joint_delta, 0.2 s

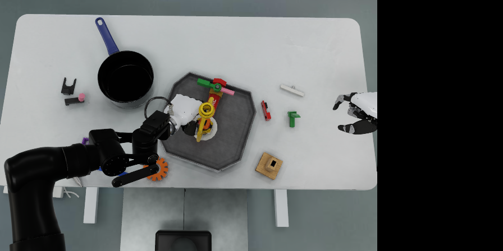R joints 34 -66 59 67 -89 42 21, 421 -393 150, -12 69 -71, 98 18 0, 42, tips -53 106 197, -55 183 186, -64 128 153, -84 130 144, -104 131 134. L joints -83 12 10 -84 55 7 32, 426 -42 62, -19 -63 -75, 96 -30 0, 32, tips 39 124 192, 44 183 194, 56 131 159, 76 135 150, 96 137 141. Camera 181 -6 993, 24 0 -97, 2 -100 0

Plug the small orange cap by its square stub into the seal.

R500500500500500500500504t500500500i500500500 L500502500498500500499513t500498500i500502499
